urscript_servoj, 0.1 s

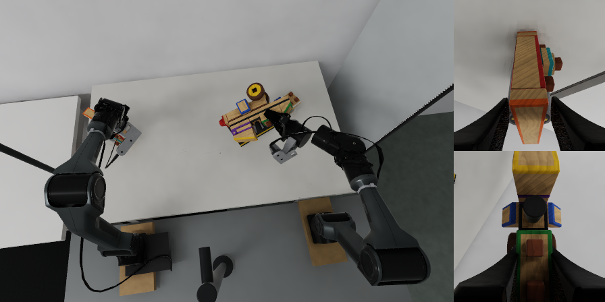R joints -6 65 -38 -86 -43 -39, 309 -157 258, 76 62 -21, -7 40 92, 31. L joints -6 101 -73 25 53 110, 396 368 124, 27 37 -89, -81 59 1, 49. Camera -46 -5 908, 37 -2 -93, -9 -100 -2
servoj([-0.0996, 1.1369, -0.6697, -1.5080, -0.7548, -0.6845]) # right
rq_move(170) # right
servoj([-0.1111, 1.7655, -1.2747, 0.4403, 0.9180, 1.9135]) # left
rq_move(122) # left

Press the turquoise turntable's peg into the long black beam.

rq_move(255) # right
servoj([-0.1106, 1.7627, -1.2608, 0.4403, 0.9035, 1.9021]) # left
rq_move(135) # left
